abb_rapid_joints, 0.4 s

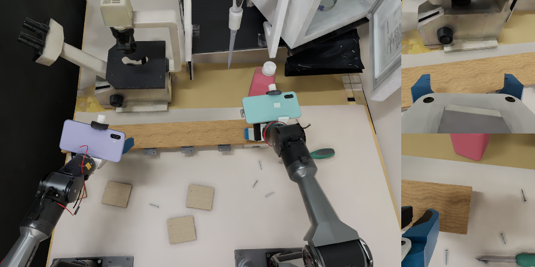R joints 7 86 -64 -1 43 140, 387 -230 102, 48 3 -87, 9 -100 2, 19. L joints -12 69 -47 1 26 130, 365 199 144, 70 -19 -69, -18 -98 9, 98. Camera 31 -43 973, 38 -2 -92, -4 -100 1
T_ROB_R: MoveAbsJ [7.2,85.6,-64.2,-1.0,43.5,139.6], vmax, fine, tool0;
T_ROB_R: g_MoveTo 19.0;
T_ROB_L: MoveAbsJ [-12.4,68.9,-46.7,1.4,25.7,129.7], vmax, fine, tool0;
T_ROB_L: g_MoveTo 98.1;

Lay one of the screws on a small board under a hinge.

T_ROB_R: MoveAbsJ [8.4,90.1,-66.8,0.9,58.5,139.7], vmax, fine, tool0;
T_ROB_R: g_MoveTo 18.8;
T_ROB_L: MoveAbsJ [-15.7,72.5,-49.3,1.6,40.3,128.6], vmax, fine, tool0;
T_ROB_L: g_MoveTo 97.7;
